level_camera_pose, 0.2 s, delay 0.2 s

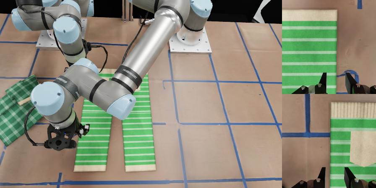R -211 741 485, 0 100 0, 100 0 2, 32. L -207 738 229, 0 100 0, -100 0 -2, 32. Camera 810, 6 86 50, 100 -7 0
R447685371500600500600500502032 L448684307500600500400500498032

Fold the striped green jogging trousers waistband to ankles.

R447693372500600500600500502032 L448693308500600500400500498032
